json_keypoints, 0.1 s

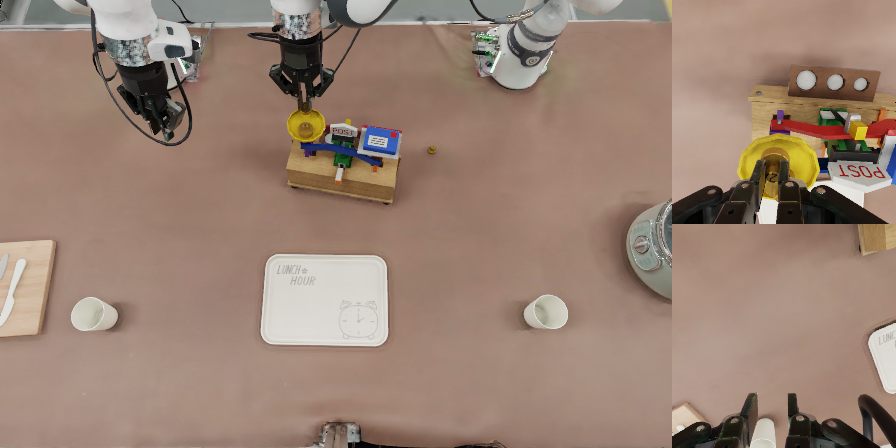R 408 -342 334, 26 -12 -96, 42 91 0, 25. L 309 -66 283, 23 -2 -97, 9 100 0, 12. Camera 852 20 1050, -33 -2 -94, -1 100 -2
{"right": {"points": [376.6, -326.7, 449.1, 398.3, -361.9, 334.3, 417.4, -321.3, 334.2]}, "left": {"points": [281.2, -63.7, 399.7, 310.1, -50.7, 282.9, 307.3, -82.2, 282.9]}}

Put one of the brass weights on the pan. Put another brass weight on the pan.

{"right": {"points": [376.5, -326.8, 452.9, 396.3, -360.5, 337.3, 415.1, -319.6, 337.3]}, "left": {"points": [281.8, -62.1, 401.4, 313.4, -56.2, 285.3, 311.2, -76.4, 285.5]}}
